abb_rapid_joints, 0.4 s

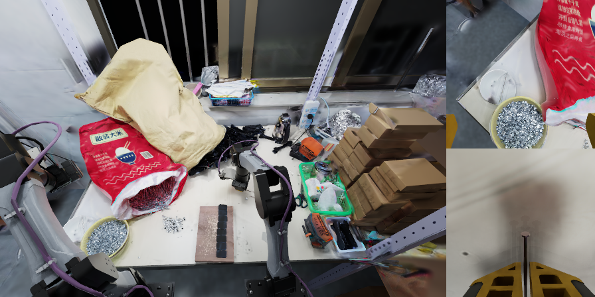R joints 12 122 94 -60 0 -56, 400 -140 44, 2 1 -100, 93 -36 2, 2. L joints 42 81 106 -78 0 0, 236 443 354, 46 41 -79, 67 -74 0, 93. Camera -91 -50 827, 69 -1 -72, -3 -100 -1
T_ROB_R: MoveAbsJ [12.5,122.2,93.6,-60.1,-0.2,-56.1], vmax, fine, tool0;
T_ROB_R: g_MoveTo 1.8;
T_ROB_L: MoveAbsJ [41.9,80.5,106.1,-77.7,0.0,0.1], vmax, fine, tool0;
T_ROB_L: g_MoveTo 93.0;

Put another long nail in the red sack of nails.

T_ROB_R: MoveAbsJ [18.2,111.2,89.6,-60.1,-3.8,-28.9], vmax, fine, tool0;
T_ROB_R: g_MoveTo 0.0;
